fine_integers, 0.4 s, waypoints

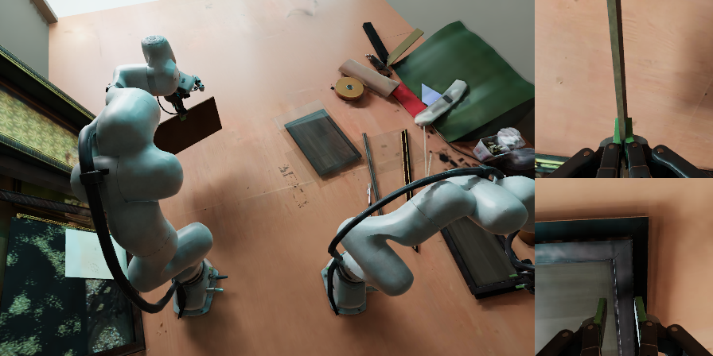R -43 -976 55, 1 1 -100, -99 -17 -1, 35. L 569 362 305, 0 0 -100, -83 -56 0, 6. Camera -187 40 1168, 48 -2 -88, -1 -100 2
-4350,-97647,5456,-23944,20195,-35,3534,56919,36193,30522,-27698,14760,-45,623

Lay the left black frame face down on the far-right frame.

-5649,-93186,6062,-24092,20178,-38,3561,56895,36193,30526,-27699,14760,-40,4
